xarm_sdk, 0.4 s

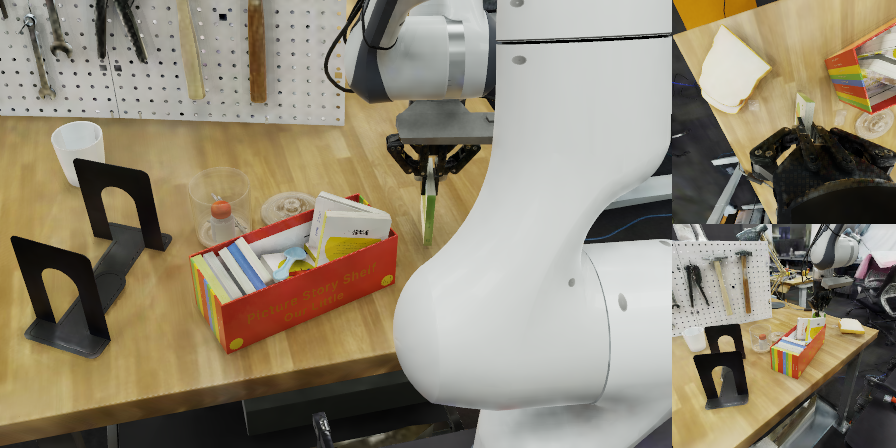R 559 -99 92, 1 -1 -100, 23 97 0, 13. Camera -344 255 869, 73 -17 -66, -23 -97 0
arm.set_servo_cartesian([559.2, -98.9, 91.8, -179.9, 0.8, 166.7])
arm.set_gripper_position(122)

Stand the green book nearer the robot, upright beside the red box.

arm.set_servo_cartesian([556.1, -99.2, 94.3, -179.8, -0.1, 166.8])
arm.set_gripper_position(0)
